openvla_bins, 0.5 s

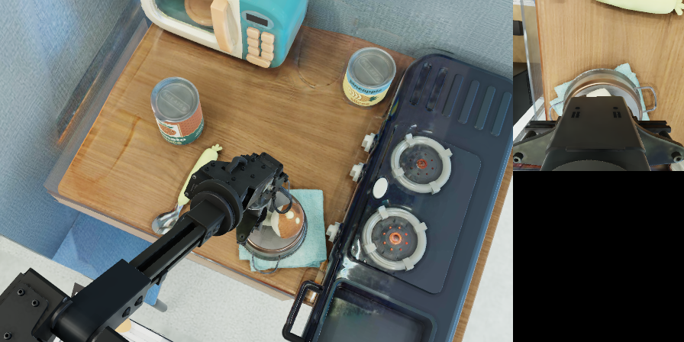R 0 55 738, 0 32 95, 36 -88 30, 16. Camera 771, 0 -33 -94

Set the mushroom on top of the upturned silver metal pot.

129 129 128 129 128 128 216
